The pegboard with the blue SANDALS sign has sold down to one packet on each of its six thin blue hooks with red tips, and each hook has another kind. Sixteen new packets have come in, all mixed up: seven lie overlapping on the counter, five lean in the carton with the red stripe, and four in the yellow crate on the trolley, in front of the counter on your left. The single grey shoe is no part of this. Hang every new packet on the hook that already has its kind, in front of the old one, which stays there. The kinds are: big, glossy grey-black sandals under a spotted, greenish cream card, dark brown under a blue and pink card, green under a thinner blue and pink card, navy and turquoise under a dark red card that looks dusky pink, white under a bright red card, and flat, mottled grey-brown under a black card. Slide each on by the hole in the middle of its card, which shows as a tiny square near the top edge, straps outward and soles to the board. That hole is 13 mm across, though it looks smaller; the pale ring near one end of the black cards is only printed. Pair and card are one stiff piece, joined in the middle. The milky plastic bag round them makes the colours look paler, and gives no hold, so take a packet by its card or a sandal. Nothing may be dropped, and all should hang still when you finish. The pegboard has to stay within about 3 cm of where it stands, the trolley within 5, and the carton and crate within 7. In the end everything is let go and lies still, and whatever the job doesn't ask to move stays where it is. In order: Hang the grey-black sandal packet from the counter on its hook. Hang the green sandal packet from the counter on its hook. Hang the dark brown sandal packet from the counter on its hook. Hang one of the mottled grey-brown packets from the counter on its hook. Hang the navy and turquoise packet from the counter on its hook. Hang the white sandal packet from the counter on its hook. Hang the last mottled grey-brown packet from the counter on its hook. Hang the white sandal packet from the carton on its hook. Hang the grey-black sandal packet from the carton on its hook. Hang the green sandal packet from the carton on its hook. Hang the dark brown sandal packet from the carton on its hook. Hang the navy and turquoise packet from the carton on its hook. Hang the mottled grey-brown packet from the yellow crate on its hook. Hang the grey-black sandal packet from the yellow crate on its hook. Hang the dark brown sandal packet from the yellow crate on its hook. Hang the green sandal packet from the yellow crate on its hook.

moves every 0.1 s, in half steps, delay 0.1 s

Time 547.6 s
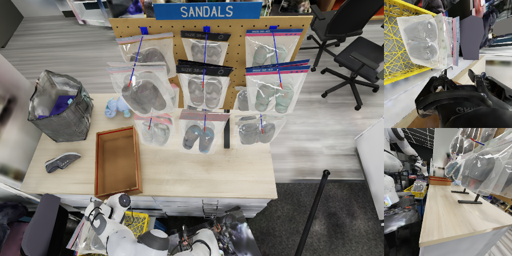C561 R337852311430571503431431522067e445738244

R461532482513500517500
R461532480511502517500e463542461
R460528479511502517500e465544454
R457518475511500516500
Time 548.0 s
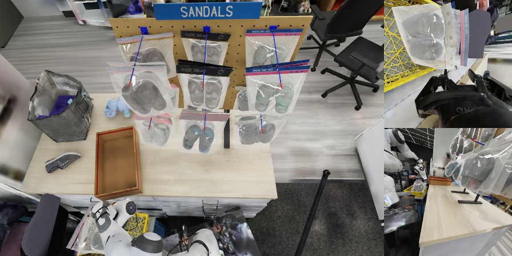C561 R339863310428569508434428522067e440743242

R456506478511500516500
R451484481508496514500
R449474484508496514500
R447468484507496515500
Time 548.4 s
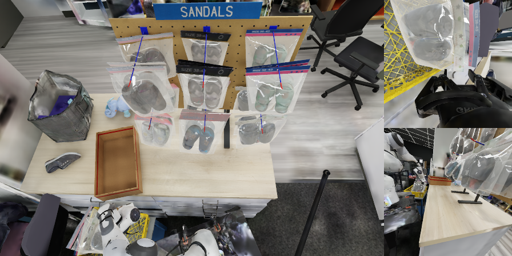C561 R341873309427567513436426523067e436749238

R447466484507496515500
R447466483507494515500
R448466480506494513500
R446460481504494513500
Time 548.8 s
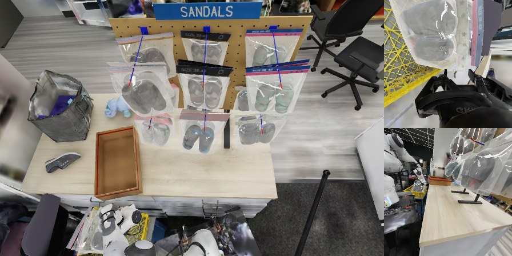C561 R341876309427566516438425523067e434751236

R446460481504494513500
R446460481504494513500
R446460481504494513500e498510467
R446458479504492513500e501508468
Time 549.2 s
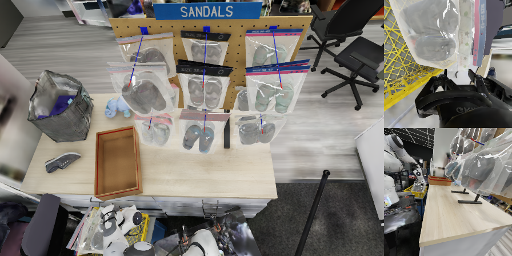C561 R342878309426565517439425523067e433753235

R446454479503492511500
R445452477503492511500
R446450479502492512500
R444448479502492512500
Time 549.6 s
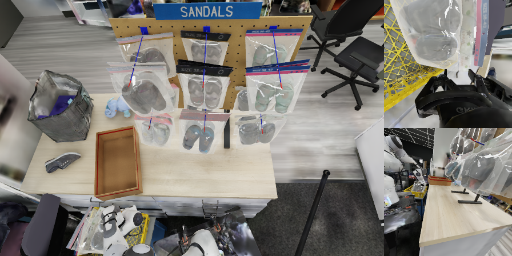C561 R342879309426565518439424522067e433754234

R444448479502492512500
R452454481501494510500
R466468485500496506500
R483482491
